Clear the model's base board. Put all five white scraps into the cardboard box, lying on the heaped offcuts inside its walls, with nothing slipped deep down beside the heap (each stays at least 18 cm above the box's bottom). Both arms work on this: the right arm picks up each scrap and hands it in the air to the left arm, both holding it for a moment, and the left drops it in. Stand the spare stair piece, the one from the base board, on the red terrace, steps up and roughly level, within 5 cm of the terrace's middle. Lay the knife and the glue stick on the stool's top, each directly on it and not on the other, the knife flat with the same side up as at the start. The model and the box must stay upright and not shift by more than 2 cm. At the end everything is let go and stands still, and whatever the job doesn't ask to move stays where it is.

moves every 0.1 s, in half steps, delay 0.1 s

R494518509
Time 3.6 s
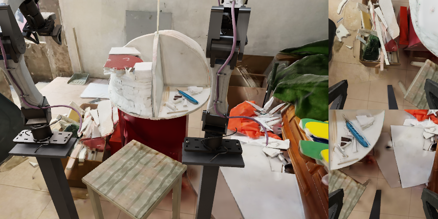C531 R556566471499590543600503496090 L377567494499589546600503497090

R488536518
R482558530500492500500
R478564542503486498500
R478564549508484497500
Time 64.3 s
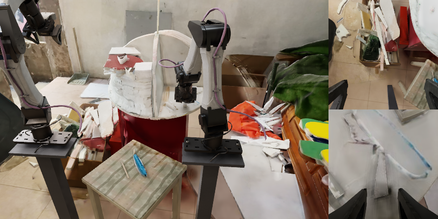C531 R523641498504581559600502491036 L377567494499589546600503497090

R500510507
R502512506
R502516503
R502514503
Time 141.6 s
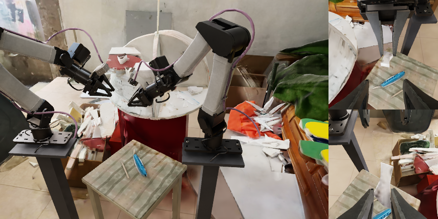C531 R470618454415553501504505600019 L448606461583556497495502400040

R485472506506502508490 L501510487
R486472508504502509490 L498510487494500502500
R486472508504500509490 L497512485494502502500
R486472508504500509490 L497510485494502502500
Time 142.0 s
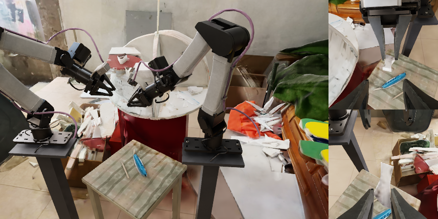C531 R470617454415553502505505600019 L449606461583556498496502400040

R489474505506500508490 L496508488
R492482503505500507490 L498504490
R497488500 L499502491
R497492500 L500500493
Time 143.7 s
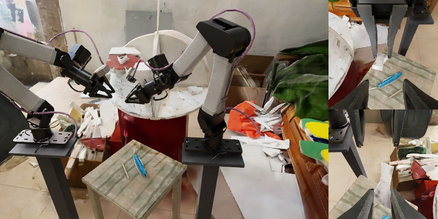C531 R468614455413549503505503600019 L448608458582557493494497400040

L522498514497512500500
L528494515499512498500
L529496509500512497500
L521496505502510499500
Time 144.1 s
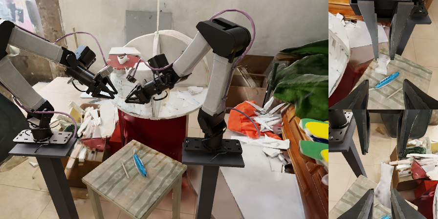C531 R468614455413549503505503600019 L451609459581557487490493401040

L520496508503508498500
L521494510505506497500
L525498507503506498500
L526500509503506498500
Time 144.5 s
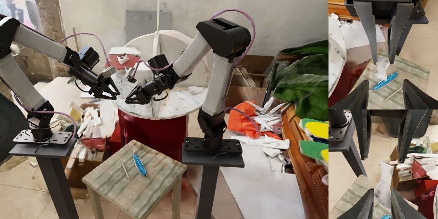C531 R468615454413550503505503600019 L453610459580557484486492401040

L527500511
L524498513
L518494512
L514494512
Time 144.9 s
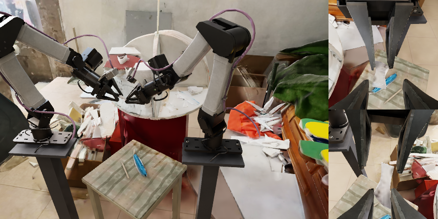C531 R468615454413550503505503600019 L455611459580557482484492402040

L511494512
L510496510
L508496511
L507496510
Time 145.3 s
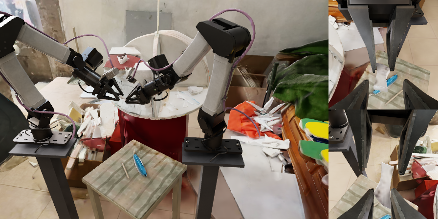C531 R468615454413550503505503600019 L456611459581557483484493402040

L504498509
L502500506
L501502504
hold
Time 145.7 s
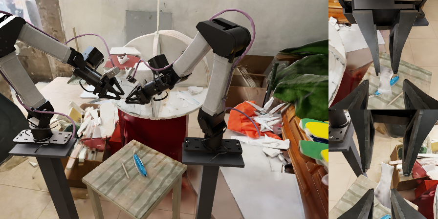C531 R468615454413550503505503600019 L457610460581556483484493402040

hold
hold
L500502500500500500460
L500502500500500500460
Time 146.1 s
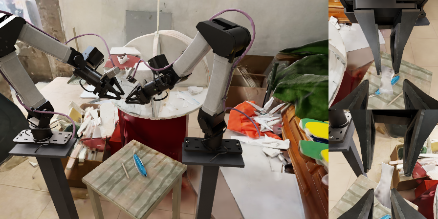C531 R468615454413550503505503600019 L457610460581557484484494401018

L499500498500500500483
L499500498500500500487
L499500498500500500487
L499500498500500500487
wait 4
R500500500500500500518
R500500500500500500518
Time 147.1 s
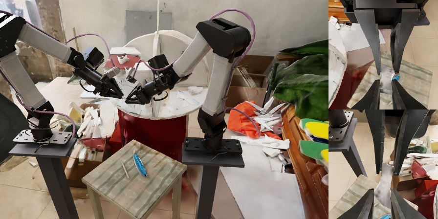C531 R468615454413550503505503600020 L457610460581557484484494401014

R500500500500500500515
hold
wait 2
R512494499 L487492502
R520488498 L472484505
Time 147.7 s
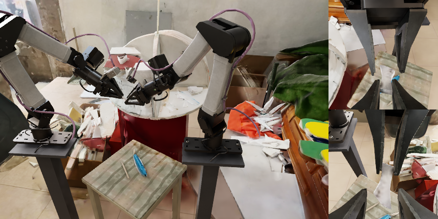C531 R468615454413550503505503600035 L457610460581557484484494401014

R532482497 L449486521498492501490
R540476494 L433488537500486500490
R536482492 L446492528499490498490
R541490489495498496500 L453506528500488500490
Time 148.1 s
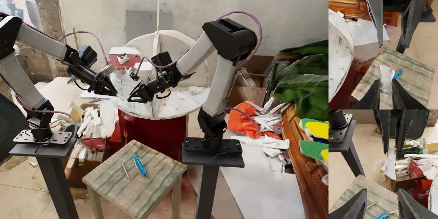C531 R472611455413548506507501600035 L447610466580559491494494400014

R546498490494500495500 L456518535500486500490
R555498491494502495500 L448528548500478500490
R563502495494508495500 L448544551498474501490
R568508499493512493500 L451556549497472502490
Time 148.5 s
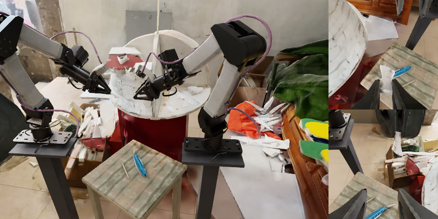C531 R479609456413549509511501599035 L440613473580560502506495400014

R567514502494514492500 L455558551498472504490
R565518506493514490506 L454556559501468504490
R563520510493516490506 L453558565501466504490
R558522510491516491500 L453556565499466506490
